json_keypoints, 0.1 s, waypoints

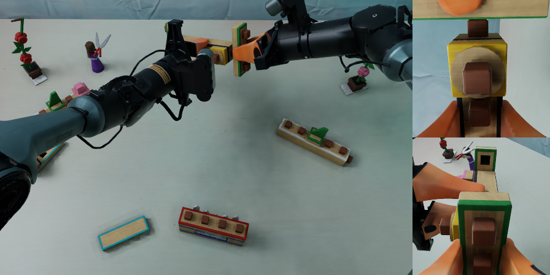R 448 -97 210, 33 78 -53, 78 -55 -31, 31. L 474 -17 176, 76 -57 -30, -42 -8 -90, 32. Camera -11 -3 706, 48 -3 -88, -2 -100 2
{"right": {"points": [408.4, -190.1, 273.8, 428.6, -83.0, 217.6, 468.3, -110.8, 201.9]}, "left": {"points": [382.2, 51.7, 212.6, 462.8, -19.2, 153.0, 484.4, -15.0, 199.7]}}

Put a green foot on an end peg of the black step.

{"right": {"points": [407.9, -189.4, 267.0, 439.5, -91.2, 205.0, 455.0, -102.2, 198.8]}, "left": {"points": [381.2, 52.1, 211.9, 468.6, -17.7, 167.3, 476.9, -16.1, 185.4]}}
